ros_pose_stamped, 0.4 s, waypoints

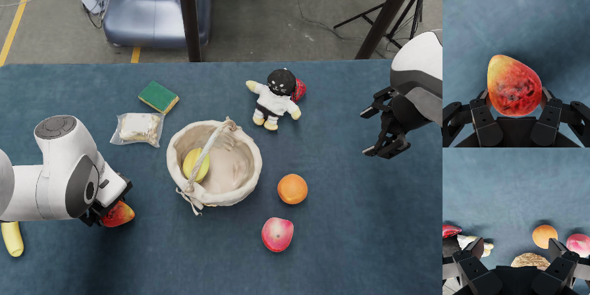R 444 -335 203, 4 34 -94, -99 12 0, 85. L 310 268 37, -22 0 -98, -81 55 18, 61. Camera 118 -26 857, 41 2 -91, 1 -100 -1
right_pose: {position: {x: 0.4438, y: -0.3345, z: 0.2029}, orientation: {x: -0.652, y: 0.737, z: 0.116, w: 0.131}}
right_gripper: {position: 0.0850}
left_pose: {position: {x: 0.3102, y: 0.2679, z: 0.0373}, orientation: {x: 0.470, y: -0.876, z: -0.052, w: 0.098}}
left_gripper: {position: 0.0610}

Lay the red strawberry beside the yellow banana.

right_pose: {position: {x: 0.4438, y: -0.3345, z: 0.2028}, orientation: {x: -0.653, y: 0.737, z: 0.116, w: 0.131}}
left_pose: {position: {x: 0.3135, y: 0.2672, z: 0.0391}, orientation: {x: 0.457, y: -0.883, z: -0.046, w: 0.095}}
left_gripper: {position: 0.0850}
